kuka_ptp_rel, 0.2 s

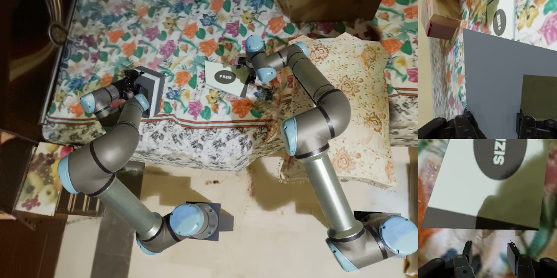R joints 114 -23 44 -115 -84 123, 730 148 46, 2 12 -99, 99 -14 0, 48. L joints 120 -58 100 -167 -133 -48, 640 658 276, 69 -39 -61, -56 25 -79, 53. Camera -6 -6 1372, 28 26 -92, 7 -97 -25

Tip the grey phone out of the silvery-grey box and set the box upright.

R: GRIP(48.4)
L: PTP_REL {A1 1.08, A2 2.03, A3 1.00, A4 -12.83, A5 0.03, A6 -9.35}
L: GRIP(12.5)
